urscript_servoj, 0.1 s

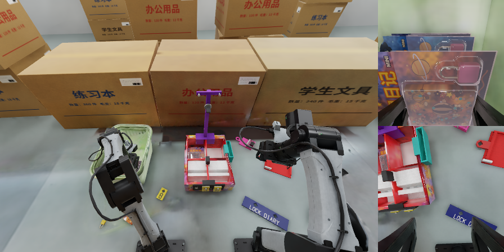R joints -11 77 98 -91 -10 1, 250 -218 295, 37 11 -92, -14 -97 -17, 62. L joints 29 115 95 -72 0 33, 327 382 90, -2 -1 -100, -7 -100 2, 68. Camera -71 69 822, 68 1 -73, -1 -100 -2
servoj([-0.1883, 1.3400, 1.7113, -1.5865, -0.1786, 0.0204]) # right
rq_move(94) # right
servoj([0.5043, 1.9994, 1.6629, -1.2621, -0.0025, 0.5736]) # left
rq_move(77) # left

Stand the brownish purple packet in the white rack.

servoj([-0.1203, 1.3507, 1.7072, -1.6421, -0.3117, 0.0191]) # right
rq_move(125) # right
servoj([0.4881, 1.9855, 1.7831, -1.3594, -0.0052, 0.5574]) # left
rq_move(109) # left
